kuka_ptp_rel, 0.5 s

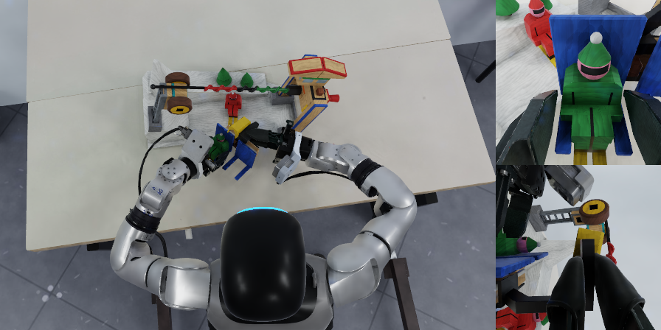R joints -61 -51 64 16 -17 -42 -22, 310 16 164, 25 96 12, 21 -17 96, 8. L joints -28 53 -10 -22 -49 51 -14, 319 93 79, 63 -60 -50, -68 -73 3, 50. Camera -32 36 1013, 31 -1 -95, -4 -100 0

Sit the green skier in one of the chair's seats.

R: GRIP(0.0)
L: PTP_REL {A1 -0.02, A2 0.03, A3 -0.02, A4 0.10, A5 0.01, A6 -0.09, A7 -0.28}
L: GRIP(44.2)
